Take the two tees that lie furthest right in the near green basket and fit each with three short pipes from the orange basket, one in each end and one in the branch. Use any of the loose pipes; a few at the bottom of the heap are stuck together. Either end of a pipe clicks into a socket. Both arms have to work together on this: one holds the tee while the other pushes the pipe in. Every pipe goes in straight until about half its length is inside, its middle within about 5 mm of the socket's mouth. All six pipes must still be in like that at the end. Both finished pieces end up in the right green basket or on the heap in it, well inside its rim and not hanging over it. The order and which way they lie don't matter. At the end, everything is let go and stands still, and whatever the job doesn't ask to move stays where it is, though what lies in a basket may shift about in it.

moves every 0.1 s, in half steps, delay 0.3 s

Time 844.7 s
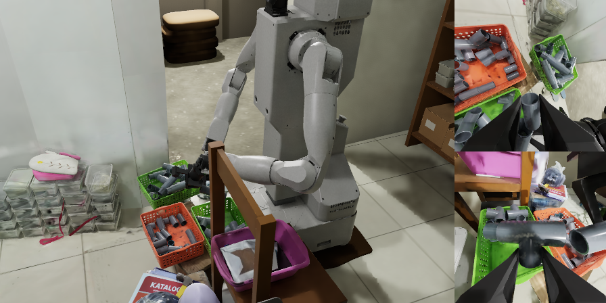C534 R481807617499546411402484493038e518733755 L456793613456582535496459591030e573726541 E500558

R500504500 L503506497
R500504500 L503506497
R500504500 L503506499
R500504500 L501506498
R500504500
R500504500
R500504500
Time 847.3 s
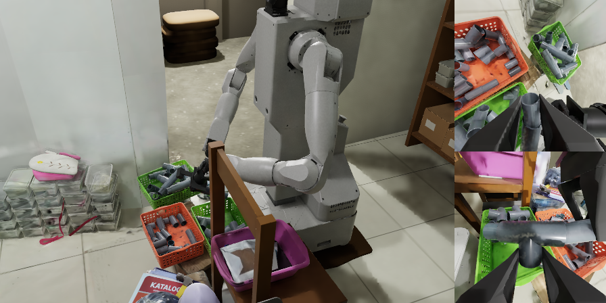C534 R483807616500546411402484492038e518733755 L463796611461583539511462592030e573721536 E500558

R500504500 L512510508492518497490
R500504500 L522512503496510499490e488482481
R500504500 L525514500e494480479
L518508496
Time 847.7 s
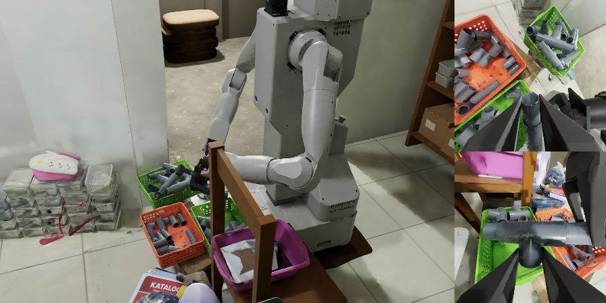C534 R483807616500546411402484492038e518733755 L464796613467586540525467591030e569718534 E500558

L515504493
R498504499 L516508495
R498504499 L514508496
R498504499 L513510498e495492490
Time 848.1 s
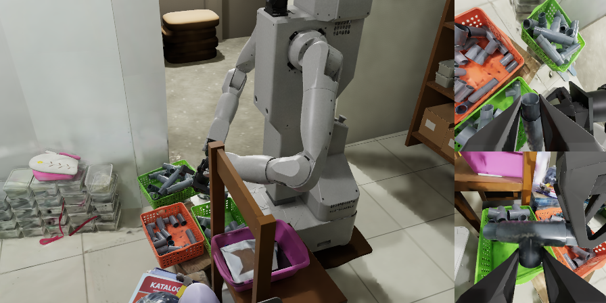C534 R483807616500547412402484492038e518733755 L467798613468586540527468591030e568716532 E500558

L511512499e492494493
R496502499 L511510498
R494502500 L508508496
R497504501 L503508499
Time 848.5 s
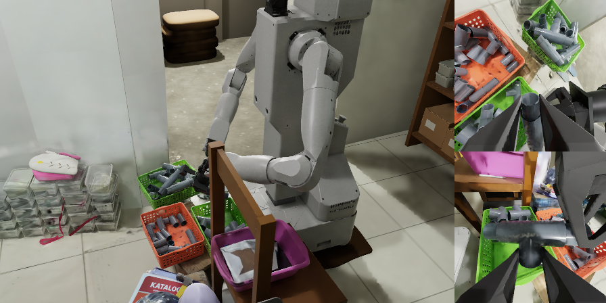C534 R483807616500547412402485492038e518733755 L468798613467586540527468591030e568715531 E500558

R497504501 L496506499
R497502501 L493504502
R497504501 L488500504
R497504501 L489502502e480496497
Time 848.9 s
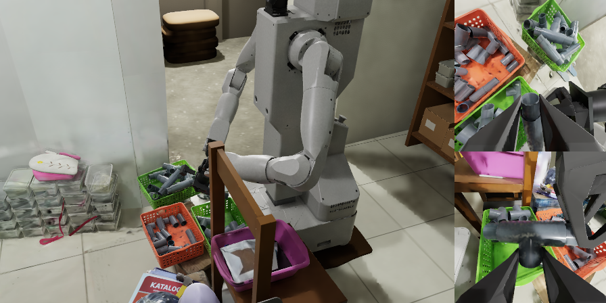C534 R483807616500546411402485492038e518733755 L468797613468586540527468591030e567714530 E500558

R500504500 L494504500e484494497
R502504501 L496504501
R502506501 L496502501
R504506501 L497504501
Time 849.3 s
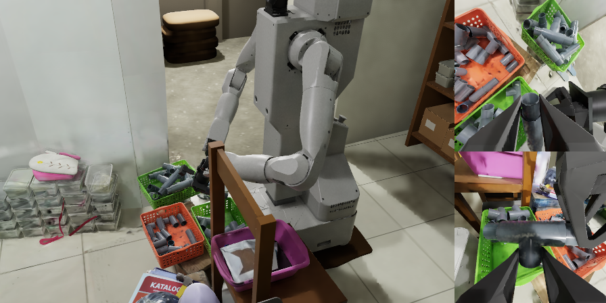C534 R483807616500546411402484492038e518733755 L467797613469586540527468591030e566714530 E500558

R504506501 L497504501
R504506501 L499504502
R504506501 L500504500
R502506501 L500504500
R502506501 L500504500
R502506501 L500504500
R502506501 L500504500
R502506501 L500504500
R502504501 L500504500500500500520
R502504501 L500504500500500500520
R502506501 L500504500500500500519
R503504499 L496500501
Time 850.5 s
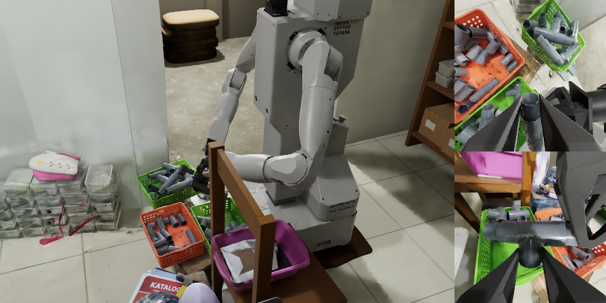C534 R482807616500546411402484492038e518733755 L467797613469586540527468591030e565713530 E500558

R503502497 L496500501
R503502497
R503502497
R501504498 L499494497
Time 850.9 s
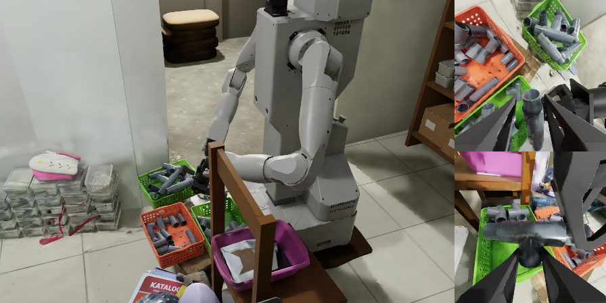C534 R482808617499547412402484493038e518733755 L467798613470587539527468591048e565713530 E500558

L498486495
R500504500 L489474490497500501500
R500504500 L482466485
R499502502496502492490 L465462484493500508500
R498498506494504487490 L452462486489502513500e468480489
R495492509492504480490 L438470496483502518496e455486502
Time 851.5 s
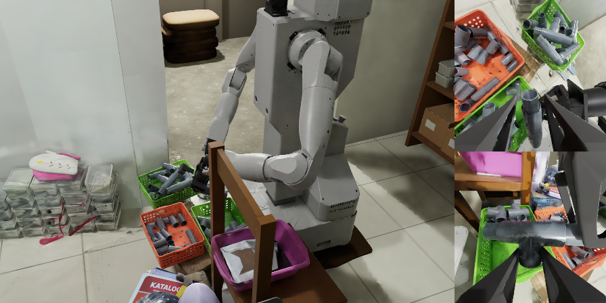C534 R482808617499547412402484493038e518733755 L466795613470587539528469591048e564712529 E500558

R496494511493504477490 L420474500480504523500
R499498510496504482490 L432478508487502519500
R495496513494504479490 L438488519488504517500
R495494513492504474490 L434498513483502518500
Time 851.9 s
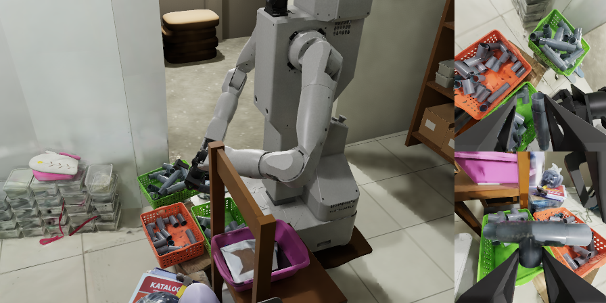C534 R481805617501543410400494496038e518733756 L458789609463588531530480593046e559709528 E500558

R494494513491506476490 L437502510482502517500
R494492513491506476490 L430494518485504520500
R497492514491506471490 L423492516481506523500
R497496514492504474490 L432494513483504518500
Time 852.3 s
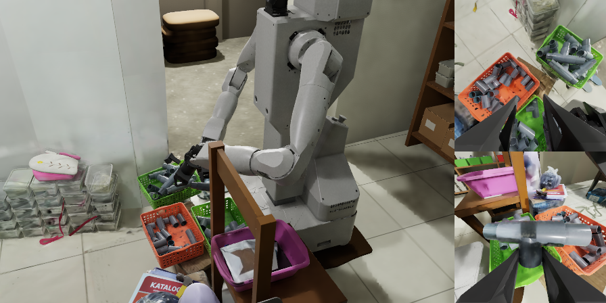C534 R480803619505538408400510499038e519732756 L445787610453586522534495594045e552710532 E500558

R495494515493506472490 L440510507484506516500
R494490517491506465490 L442520503481512519500
R492486518488508460490 L456548491480518516500
R494488519488508460490 L473562486482522511500
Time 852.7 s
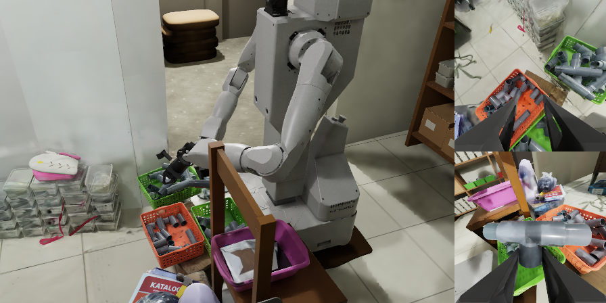C534 R478800621507531405404527502038e520732757 L432785612443581513536510593045e544711538 E500558

R494492517490506467490 L493568477485522506500
R499496515493504472490 L505568472489520502500
R498494512492504474490e520512498 L510564472489518501500e514522507
R495492513492504474490e522512499 L512568470489518501500e520530511
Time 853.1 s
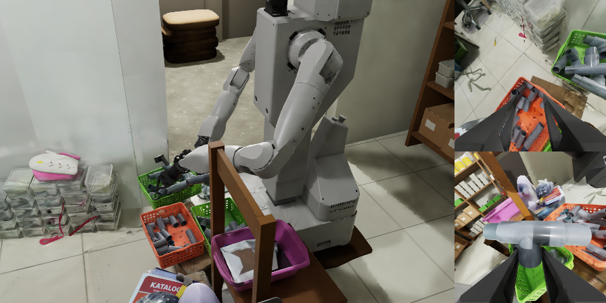C534 R476795623508520402414551503038e522733758 L426795610437577512547525585045e538710541 E500558

R498494512490506473490 L520576473492518499500
R504494508490504473490 L531588477491520495500
R508498503495502484490 L519554488492512497500
R500496506494502481490 L503544491496512501500e516532520
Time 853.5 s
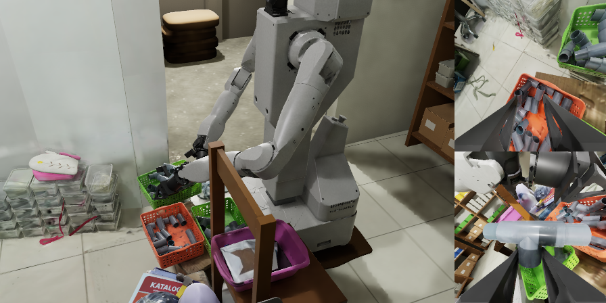C534 R473794627507515401425566504038e525733759 L427806604437577514557533575045e539712542 E500558

R493488508492504474490 L499550489496516501500e516538527
R492488510492504474490 L511566487494514498500
R496492511492506474490 L529576491494510494500
R496490511490506473490 L514558496496508499500
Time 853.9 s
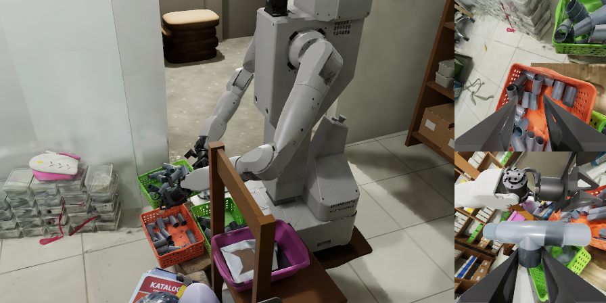C534 R475792629507509401436577503038e527734759 L429816600439578517565536567045e540714544 E500558

R502494511489504475490 L496538501497506501500e505530527
R505498504494500485490 L494518504e510526520
R498494506492502480490 L498520506
R495488509490506473490 L509532505
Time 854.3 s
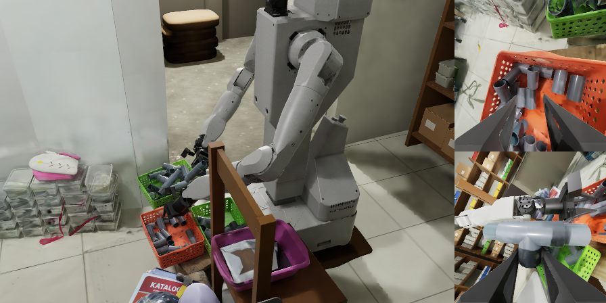C534 R472789631503503400450587501038e529734760 L432828597443580518570536561045e541719548 E500558

R493488508491506476490 L504528506
R501494509493504478490 L500516506
R502494507493502478490 L499508508
R500492506492504480490 L500506506
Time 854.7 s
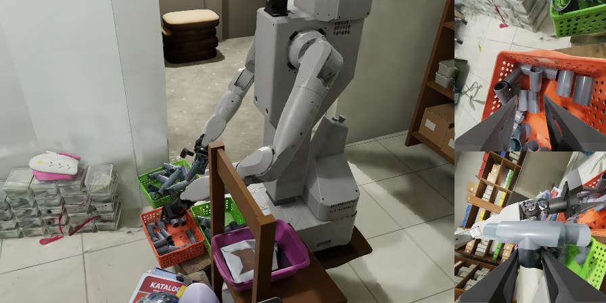C534 R471787632500498400463593498038e530734760 L430830596442580518570537561045e541721551 E500558

R498492506493504483490 L501504504
R498492506493504483490 L501504504e509512505
R501498503496500488490 L503506503e509512505
L505508504
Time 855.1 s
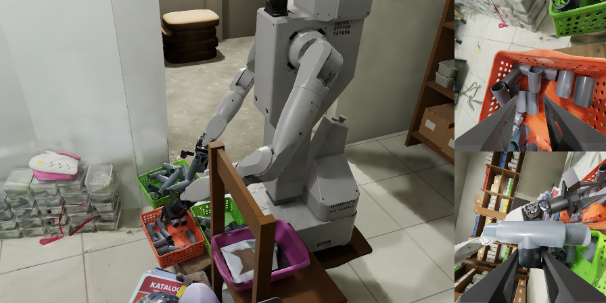C534 R470786634496494400476597495038e532734760 L430831597442580518570537561045e541722552 E500558

Re508508494 L506508502
Re510508495
L496500499
R506504500
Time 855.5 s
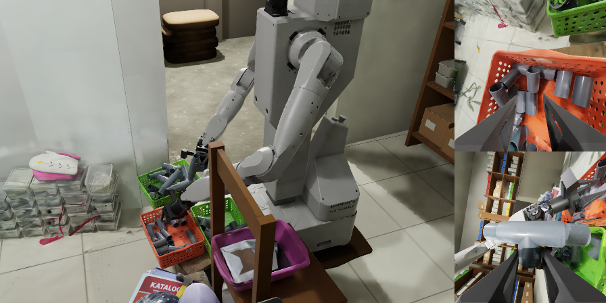C534 R470785635495492400482598493038e534735761 L431832597443580519571537560045e542722553 E500558

R502504501 L500504500
L500506500
L500506500
hold
